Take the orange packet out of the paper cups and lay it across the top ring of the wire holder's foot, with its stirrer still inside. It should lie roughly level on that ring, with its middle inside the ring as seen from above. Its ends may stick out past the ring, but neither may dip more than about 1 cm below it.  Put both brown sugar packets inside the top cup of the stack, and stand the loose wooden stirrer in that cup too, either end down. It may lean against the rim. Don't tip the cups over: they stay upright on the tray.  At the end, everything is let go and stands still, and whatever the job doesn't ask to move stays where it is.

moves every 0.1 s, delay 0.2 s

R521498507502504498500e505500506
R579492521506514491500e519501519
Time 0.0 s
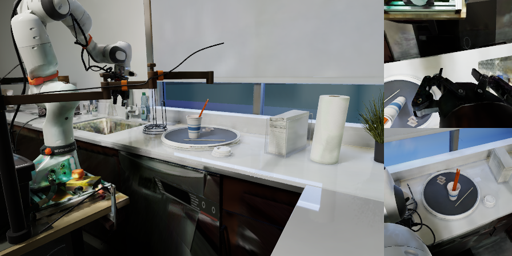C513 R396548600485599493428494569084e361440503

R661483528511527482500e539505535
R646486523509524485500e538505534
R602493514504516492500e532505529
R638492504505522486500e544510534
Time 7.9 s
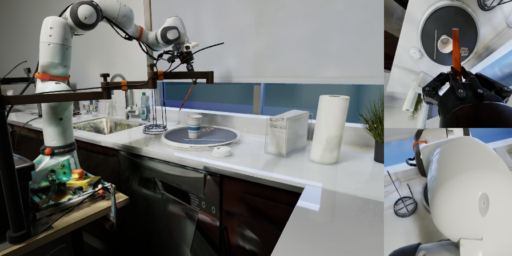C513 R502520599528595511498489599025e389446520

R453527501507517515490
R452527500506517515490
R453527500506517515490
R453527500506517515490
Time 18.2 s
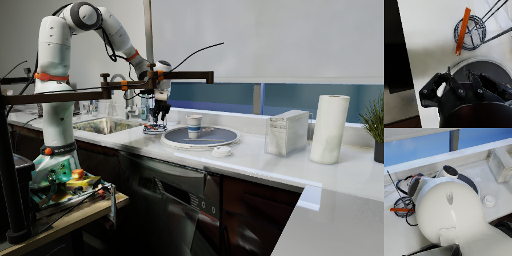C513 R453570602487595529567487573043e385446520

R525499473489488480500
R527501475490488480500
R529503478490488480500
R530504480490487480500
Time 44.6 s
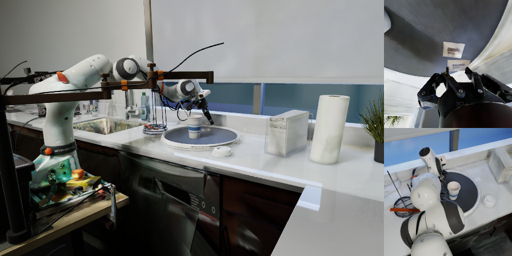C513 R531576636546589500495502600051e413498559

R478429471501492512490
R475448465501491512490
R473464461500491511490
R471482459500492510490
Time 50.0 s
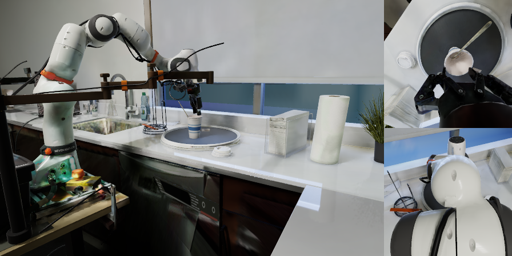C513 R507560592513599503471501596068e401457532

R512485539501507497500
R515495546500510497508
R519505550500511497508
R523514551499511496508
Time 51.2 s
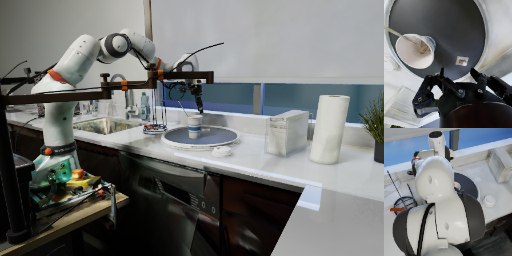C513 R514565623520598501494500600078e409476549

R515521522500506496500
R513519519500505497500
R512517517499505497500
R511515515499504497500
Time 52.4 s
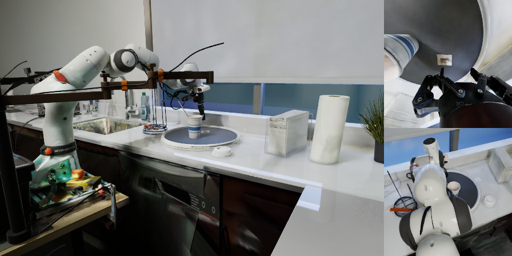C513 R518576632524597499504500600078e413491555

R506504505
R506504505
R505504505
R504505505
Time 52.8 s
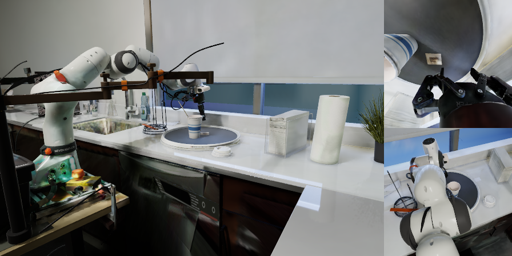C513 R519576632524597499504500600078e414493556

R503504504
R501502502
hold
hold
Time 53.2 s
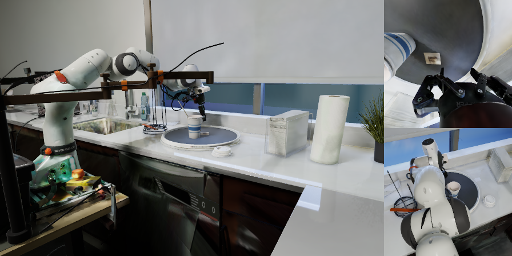C513 R520577633526597498505501600078e414495557

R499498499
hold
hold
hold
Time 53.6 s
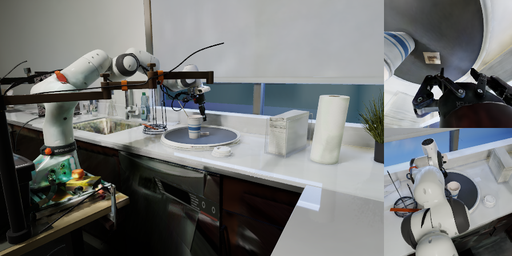C513 R520577634526597498505501600078e414496557

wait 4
R499502489500499505500
R499504479500497509500
R501506467500494514500
R502507459501492518500
R502508456502490520500
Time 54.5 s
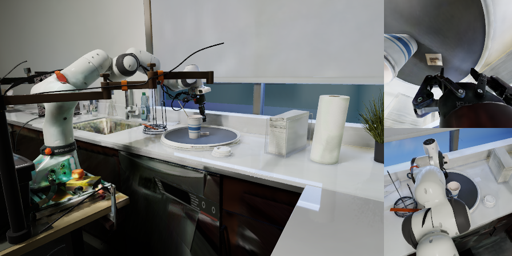C513 R519579629520598496505503600078e416495555

R503507458503490520500
R503505473503491515500
R502511484503493510500
R501518493502494507500
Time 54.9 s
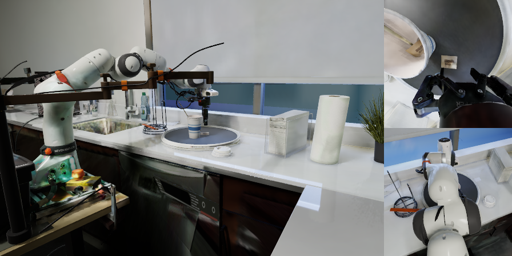C513 R519581614500600497499503600078e421496550

R500523496502494505500
R502522498502495504500
R504519499502496502500
R505516501502497501500
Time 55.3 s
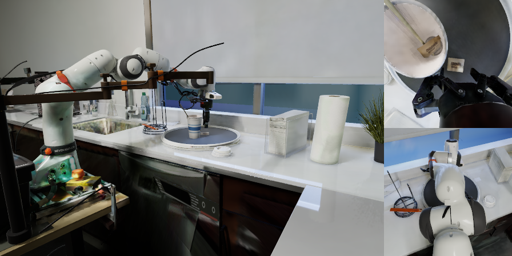C513 R518585611493600497495502600078e424498547

R505514502502497500500
R505513504503497500500
R506510504503497499500
R507511504503497499500
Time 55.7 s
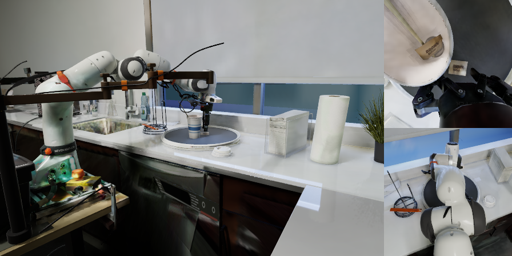C513 R518588610492600497495503600078e425499547

R508512504503498499500
R508513504503498499500
R508511505503498499500
R509508505504498498500
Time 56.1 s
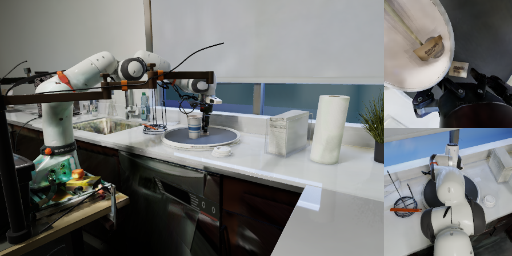C513 R517590609491600496495503600078e425500547

R510506506504498498500
R509505505504498498500
R508505505503497498500
R507505504503498499500
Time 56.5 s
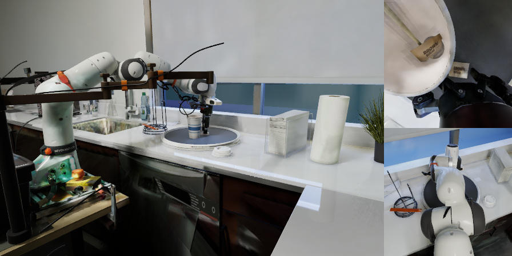C513 R517591610492600497495503600078e425501547

R505503502
R504502502
R502500501500499499460
R501499502500499499460
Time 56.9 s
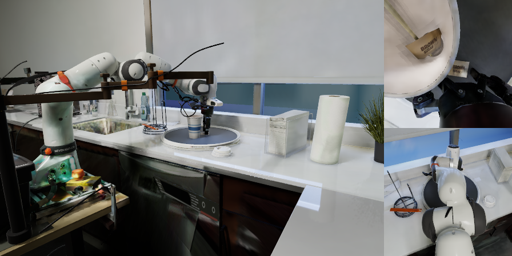C513 R519593610492600499493500600078e426502547

R500499501499500500460
R499499500499500500460
R499500499499500500460
R498501498499500501460
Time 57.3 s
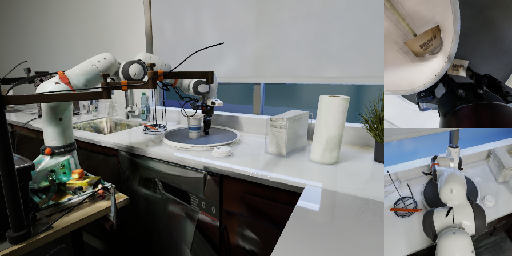C513 R520592611493600500492499600055e426502547

R498501498499500501460
R498501498499500501460
R498501498
R498501498
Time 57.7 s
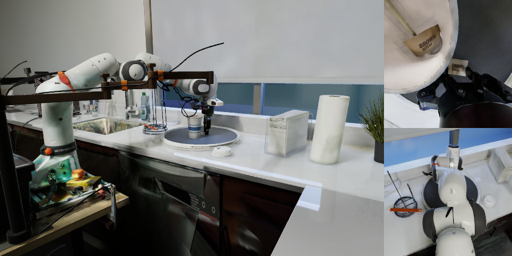C513 R520592611493600500492499600054e426502547

R498501498
R499501498
R499501498
R499501498
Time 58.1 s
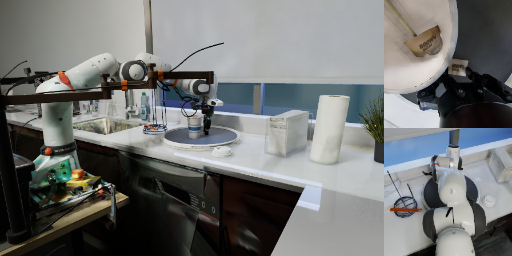C513 R519592611492600500492500600054e426502547

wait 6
R501487500
R502474501
R503454502500500498490
R506436504500500495490
R506424504500500494490
R503419504500500493490
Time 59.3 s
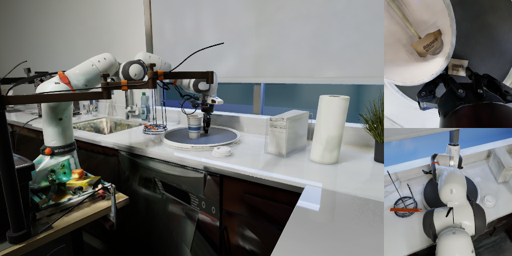C513 R520586611492600499492500600054e426500546

R500419502500500494490
R498421500500500494490
R489434489499500499490
R481446479499500503490
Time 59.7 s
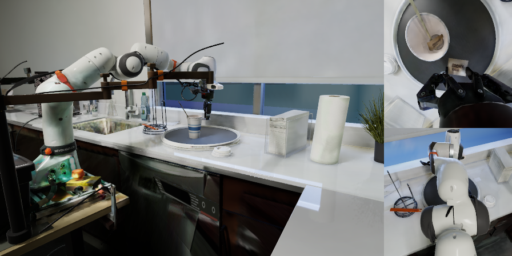C513 R521565612497600500490500599054e424492545

R474466469498500509490
R469481463498500512490
R468492461499499514490
R469496466501499514490
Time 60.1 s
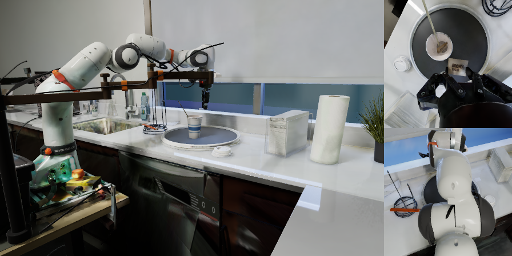C513 R516553605491600497491502600054e421485542

R472496475502499512490
R475498483503499511490
R478499490503498510490
R481501494504498509490
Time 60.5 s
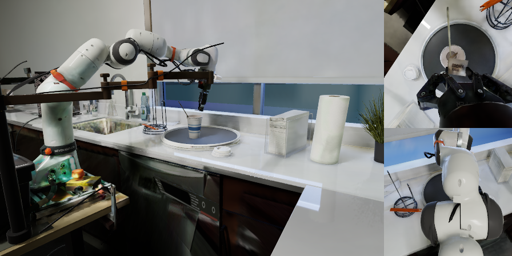C513 R510555594479598494491504599054e421481539

R484501496504499508490
R489501500504499507490
R493501503504499505490
R496502506504499505490
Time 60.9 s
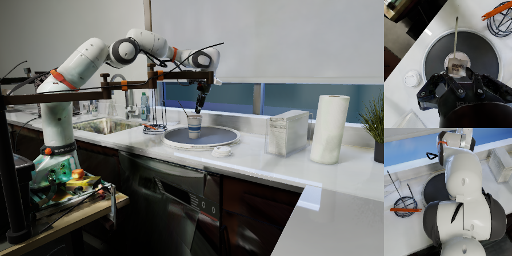C513 R505558591471595493490504599054e422481538

R499503507504499504490
R501503508504500504490
R503500509504500502490
R503497509504500501490
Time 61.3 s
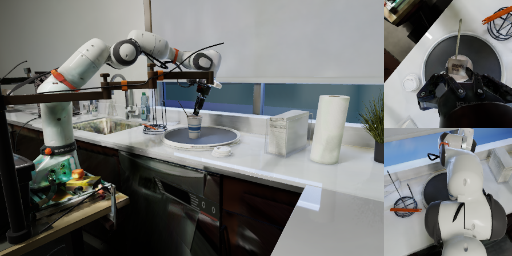C513 R503560590467594493489504599054e423482538

R503494509504500501490
R503493510504499500490
R503493509504500500490
R503493509504500500490
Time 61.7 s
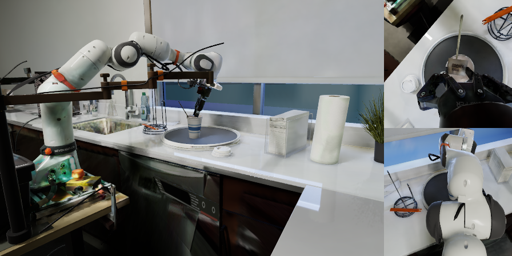C513 R504561590466594493489504599054e424484538

R503494507503500500490
R502496504
R501498502
hold
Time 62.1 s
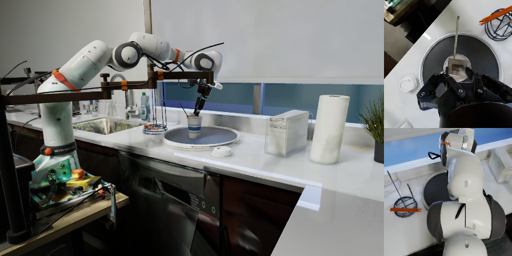C513 R504560592466594496490501599054e425485538

hold
hold
hold
hold
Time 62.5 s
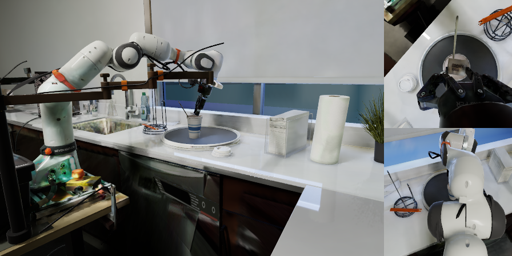C513 R504560592466594496489500599054e425485537

hold
R500500500500500500514
R500500500500500500514
R500500500500500500514
R500500500500500500508
hold
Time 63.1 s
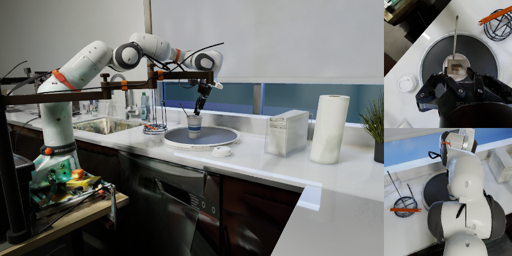C513 R504560592466594496489500599068e425485538

hold
hold
hold
hold
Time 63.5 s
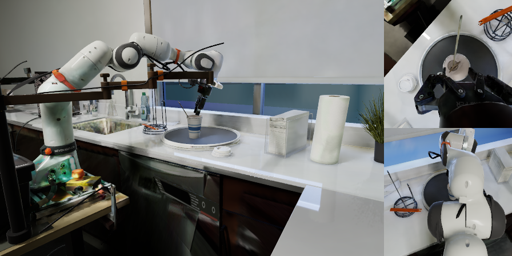C513 R504560592466594496489500599068e424484537

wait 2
R502487500500500496500
R504474500501500492500
R507454500502500486500
R508438499502500480500
R504439495500500480500
R499447492499500483500
R495469491498501489500
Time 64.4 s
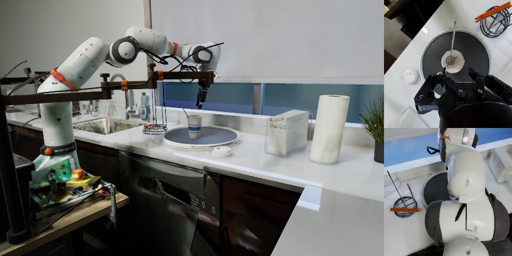C513 R509545595479598500489497599068e420477536

R495488490497501493500
R497502490497502496500
R499507491497502496500
R499506493497502496500
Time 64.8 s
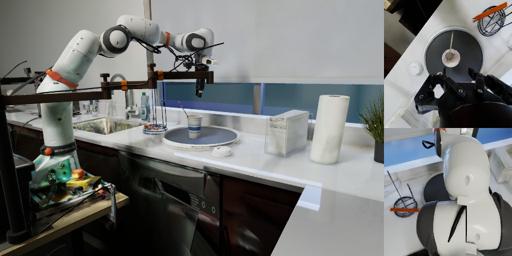C513 R508536595486599501487497599068e414469534

R499503494497502496500
R496501495497502498500
R495501495
R496503496
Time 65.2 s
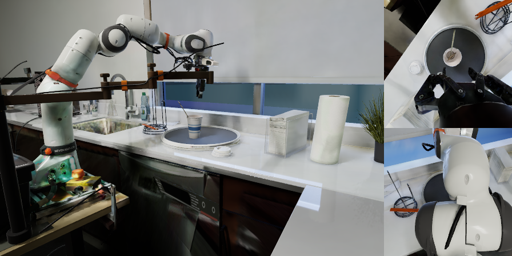C513 R509537594489599500488499599068e413467534

R499504497
R500504499
R501502500
hold
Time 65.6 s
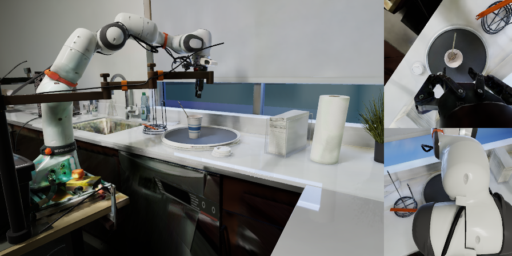C513 R507537592489599498489501599068e412466533

R502500502
R502499502
R502499502
R502499502
R502499502
R502500502
R501500502
hold
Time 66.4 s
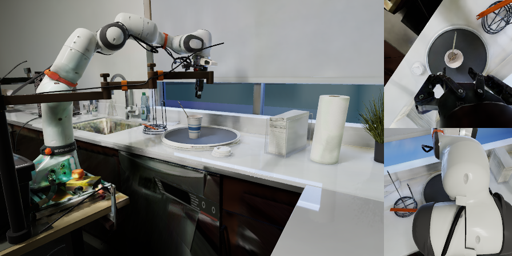C513 R508537592489599498489500599068e412466533

hold
hold
hold
hold
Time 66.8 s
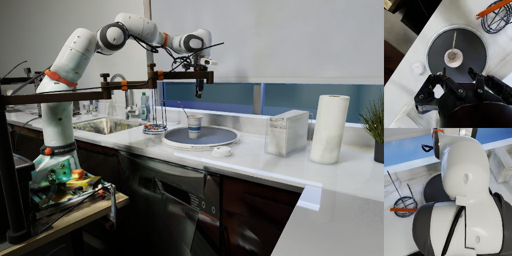C513 R508537593490599498489500599068e412466533

hold
hold
R498499499
hold
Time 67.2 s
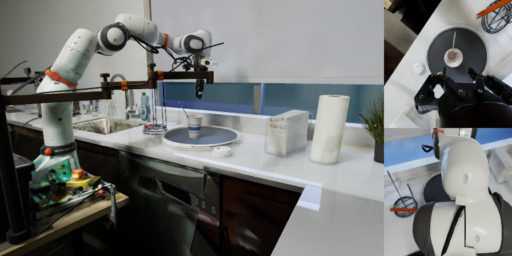C513 R508538593490599498489501599068e412466534

hold
hold
hold
hold
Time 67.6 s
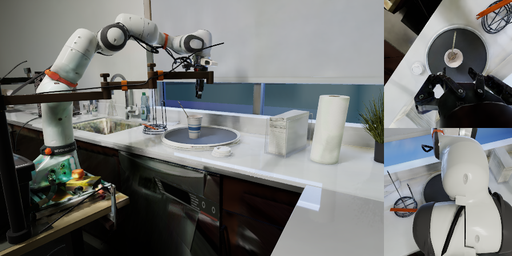C513 R508537593489599498489501599068e412466534

hold
hold
hold
hold
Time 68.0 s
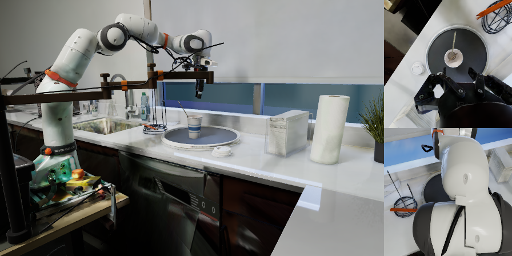C513 R508537593489599498489501599068e412466534

hold
hold
hold
hold
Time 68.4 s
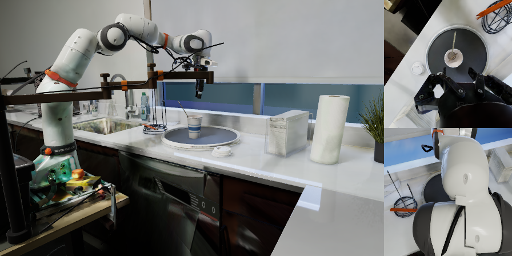C513 R508537593489599498489501599068e412466534

hold
hold
hold
hold
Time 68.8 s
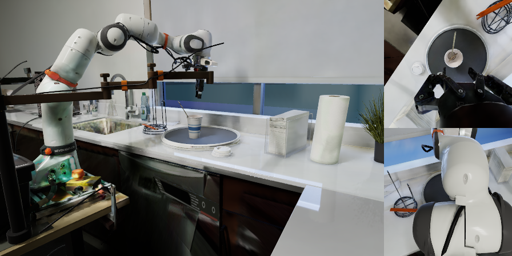C513 R508537593489599498489501599068e412466534

done
